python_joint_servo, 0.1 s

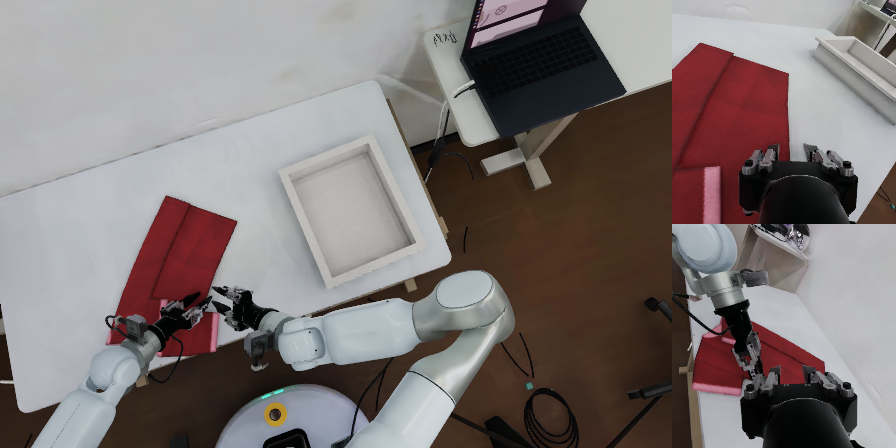R joints 12 33 -89 123 41 -17 28, 432 -31 177, 64 57 -51, 76 -39 52, 35. L joints 42 -48 23 -92 -60 27 3, 473 27 23, 43 -62 -65, -59 -74 32, 39. Camera 167 -247 1382, 26 -8 -96, -34 -94 -1
right.servo_j([0.218, 0.584, -1.550, 2.150, 0.723, -0.294, 0.483])
right.gripper.move(0.035)
left.servo_j([0.730, -0.838, 0.406, -1.609, -1.044, 0.472, 0.053])
left.gripper.move(0.039)

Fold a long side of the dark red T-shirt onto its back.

right.gripper.move(0.036)
left.servo_j([0.730, -0.845, 0.414, -1.591, -1.033, 0.458, 0.062])
